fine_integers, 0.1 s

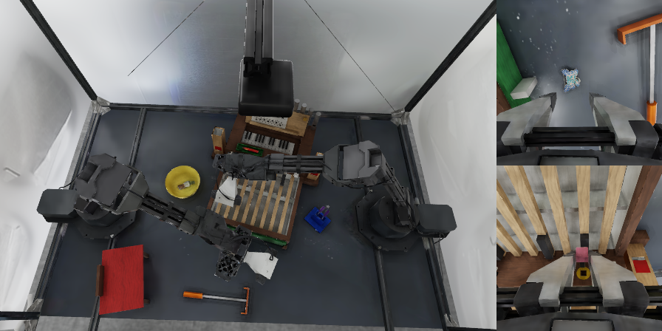R 142 27 94, 35 -9 -93, 25 97 0, 14. L -138 39 56, 0 1 -100, -92 39 0, 44. Camera -283 6 998, 43 0 -90, 4 -100 2
14154,2712,9392,3486,27560,-679,1430,-13810,3865,5589,-17343,26126,63,4396

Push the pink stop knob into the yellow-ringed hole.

13986,2773,9746,3349,27570,-511,0,-13644,3527,5603,-17374,26169,-60,4494
